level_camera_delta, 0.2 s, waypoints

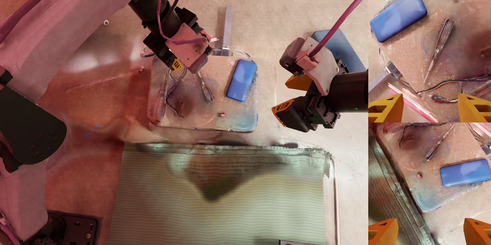R 167 387 152, -54 80 27, 53 7 85, 55. L -15 436 278, 39 92 -8, -71 24 -66, 46. Camera 552, -5 96 26, 100 5 0

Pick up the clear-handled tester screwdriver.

R479503504504487506499 L513521485494523502499
